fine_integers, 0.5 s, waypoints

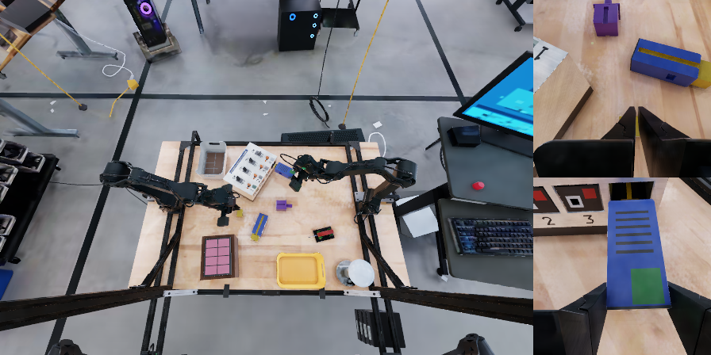R 155 -108 72, 32 55 -78, 87 -50 0, 44. L -28 148 94, -1 -66 -75, -100 1 0, 0. Camera -296 20 1054, 40 0 -91, 1 -100 0
15478,-10795,7209,-23217,-13453,-8270,4406,-2768,14827,9377,17874,-18157,6765,0

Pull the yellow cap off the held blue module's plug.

16018,-9867,7255,-23269,-13448,-8283,2954,-2766,14821,9384,17874,-18155,6768,0
